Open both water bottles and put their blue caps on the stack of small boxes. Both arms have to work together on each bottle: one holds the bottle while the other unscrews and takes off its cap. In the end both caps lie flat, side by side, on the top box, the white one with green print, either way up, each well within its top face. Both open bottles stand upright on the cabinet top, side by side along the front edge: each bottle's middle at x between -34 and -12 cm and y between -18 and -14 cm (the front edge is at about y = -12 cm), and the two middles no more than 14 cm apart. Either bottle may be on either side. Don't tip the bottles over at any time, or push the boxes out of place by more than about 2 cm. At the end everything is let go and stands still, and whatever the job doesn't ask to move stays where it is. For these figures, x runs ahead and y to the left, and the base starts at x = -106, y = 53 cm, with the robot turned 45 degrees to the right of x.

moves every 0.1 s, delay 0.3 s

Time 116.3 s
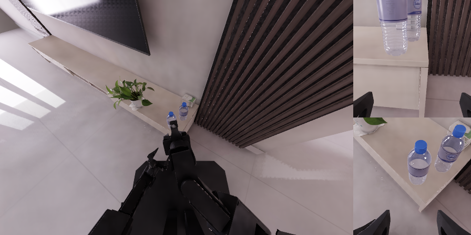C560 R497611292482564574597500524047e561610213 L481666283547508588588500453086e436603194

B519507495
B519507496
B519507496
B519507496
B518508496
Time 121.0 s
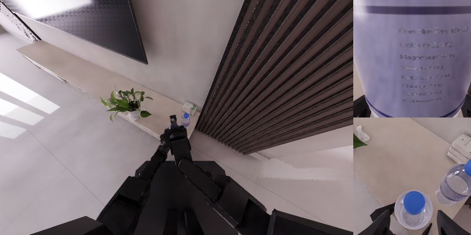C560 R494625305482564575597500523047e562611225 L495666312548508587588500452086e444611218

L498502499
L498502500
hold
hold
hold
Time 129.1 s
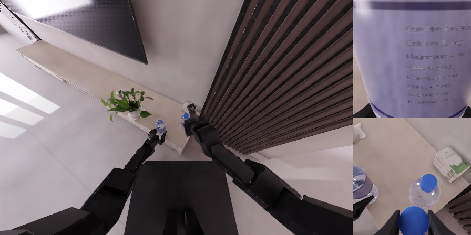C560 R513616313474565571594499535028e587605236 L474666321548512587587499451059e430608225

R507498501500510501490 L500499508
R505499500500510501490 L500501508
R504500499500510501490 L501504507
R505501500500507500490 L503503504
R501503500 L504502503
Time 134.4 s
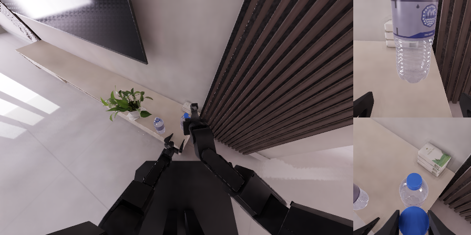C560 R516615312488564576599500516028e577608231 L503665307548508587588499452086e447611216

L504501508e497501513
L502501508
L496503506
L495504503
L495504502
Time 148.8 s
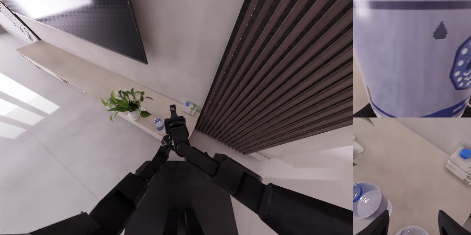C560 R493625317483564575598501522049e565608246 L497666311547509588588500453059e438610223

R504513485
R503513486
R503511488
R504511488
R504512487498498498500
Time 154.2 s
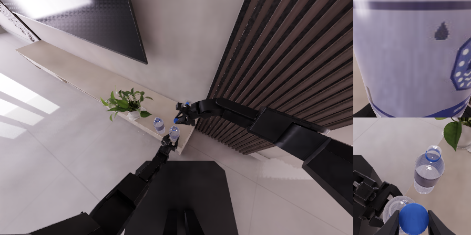C560 R499621315424565504505499600028e602574279 L497666311547508588588500453059e439610223

R512501515501518500490
R512501516501518500490
R511503513500517501490
R511503514500517501490
R510502514500518501490
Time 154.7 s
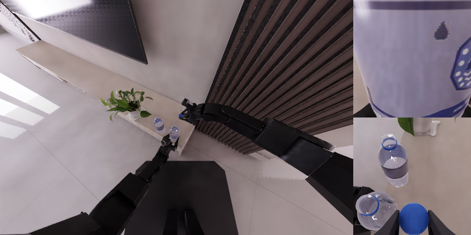C560 R506623323430565530540500592028e605580269 L497666311547508588588500453059e439610223

R508502514500518501490
R505501513500517502490
R501502513500517502490
R501504514500517502490
R501508514500517502490
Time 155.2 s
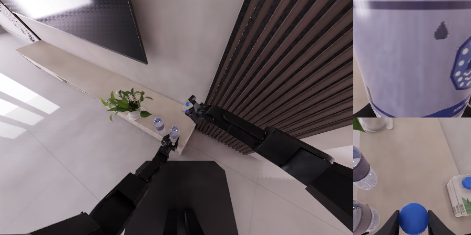C560 R516626332446566552569499572028e605586262 L497666311547508588588500453059e439610223

R504513515500518502490e476521490
R505519515499518502490e473522490
R507524515498519501490
R508524516498519500490
R507522517499519501490
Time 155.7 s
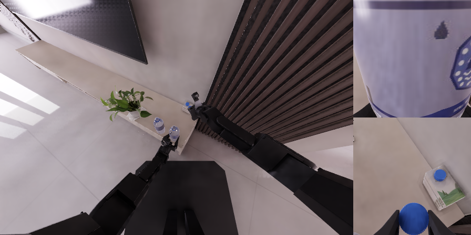C560 R521629340465564569589500546028e597593258 L497666311547508588588500453059e439610223

R507523516499519501490
R507525514498518501490
R507525515498518501490
R508525515498519500490
R501523518498511500490
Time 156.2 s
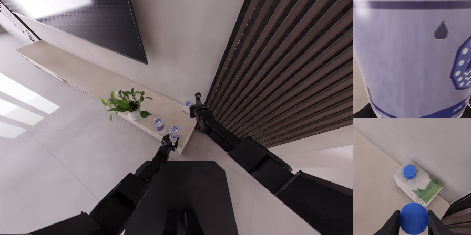C560 R528637348490563577599500513028e584599257 L497666311547508588588500453059e438610223

R495522521498503500490
R498517527
R498515526
R495511516
R494510512
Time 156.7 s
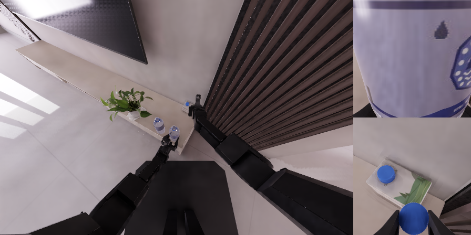C560 R532648355503564576600500496028e574601259 L497666311547508588588500453059e438610223

R494509513
R493507514
R493504513
R493503510
R492504508
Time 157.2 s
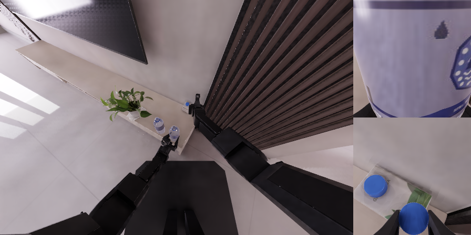C560 R533653361504565576600499495028e571599265 L497666311547508588588500453059e438610223

R491504507
R491505506
R492505506
R492502506
R491499505
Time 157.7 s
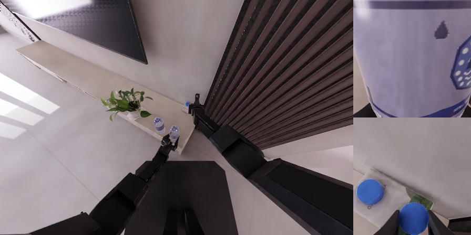C560 R533657364504565576600499495028e569598267 L497666311547508588588500453059e438610223

R490497505
R490496506
R490496505
R490496505
R492497504
R497500502
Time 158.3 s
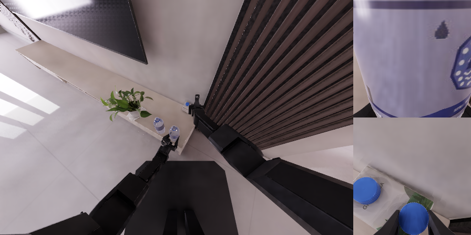C560 R533658364505565576600499495028e568598268 L497666311547508588588500453059e438610223

hold
hold
R499500500500500500514 L500501500500500500528
R500500500500500500512 L500501499500500500528
R499499500501500500511 L500501499500500500525
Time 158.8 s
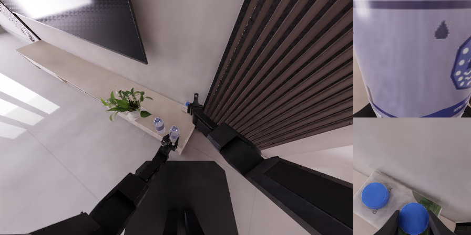C560 R532657365504565576600500495028e567598269 L497666311547508588588500453059e438610223

L500500500500500500506
R499490497 L496495493
R499481493 L492489485
R497466484 L486480472
R503466470 L482475464
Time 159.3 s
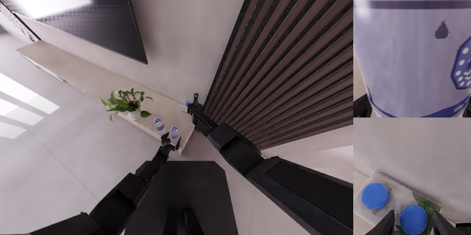C560 R531657365504566575600500494038e568598268 L497665311547509588588500453085e437609220

R502469460 L480469464
R498467459502497500500 L480466468
R495477475502497501500 L488476483
R498490490502497500500 L496487496
R502502496 L500495503
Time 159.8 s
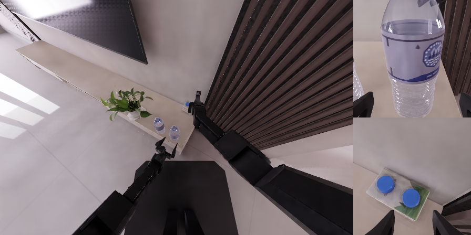C560 R531640353505566575600500493038e574601261 L489656294548510587588501452085e428606206

R505504497 L500496504
R505504497 L500497504
R505504497 L500497504
R504503498 L500498503
R503503498 L500499503
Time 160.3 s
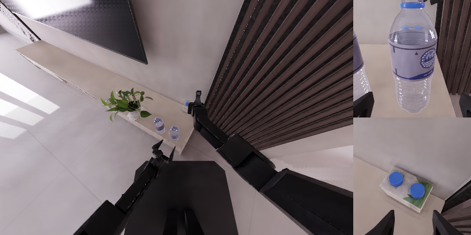C560 R529637351502565576600502495038e576601258 L488653292548509587588500452085e425604200

R501503498 L500499502
R501502498
R500502498
R500502498
hold
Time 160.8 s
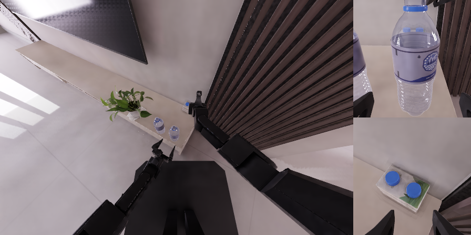C560 R530637351503565576600500496038e577601258 L487653292547509588588500452085e425604201

hold
hold
hold
hold
hold
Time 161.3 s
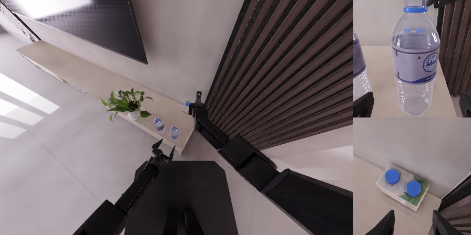C560 R530638351503565576600500496038e577601258 L487653292547509588588500452085e425604201

hold
hold
hold
hold
hold
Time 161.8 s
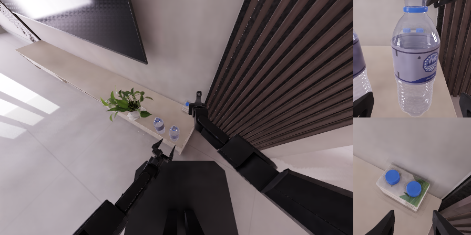C560 R530638351503565576600500496038e577601258 L487653292547509588588500452086e425604201

hold
hold
hold
hold
hold
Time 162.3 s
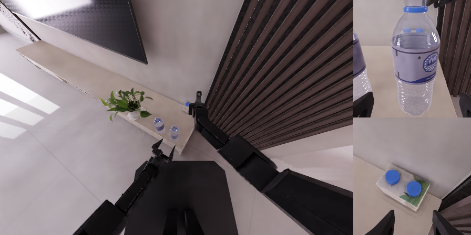C560 R530638351503565576600500496038e577601258 L487653292547509588588500452086e425604201

done
